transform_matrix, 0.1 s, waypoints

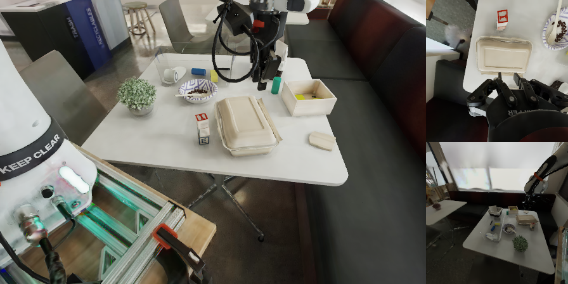R 447 -239 170, 0 0 -100, 75 66 0, 39. Camera -40 -398 442, 60 38 -70, 51 -86 -2
matrix: -0.661 0.750 0.005 0.447 0.750 0.661 0.000 -0.239 -0.003 0.004 -1.000 0.170; gripper: 0.039

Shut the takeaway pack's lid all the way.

matrix: -0.647 0.763 -0.001 0.433 0.763 0.647 -0.001 -0.231 0.000 -0.001 -1.000 0.180; gripper: 0.088
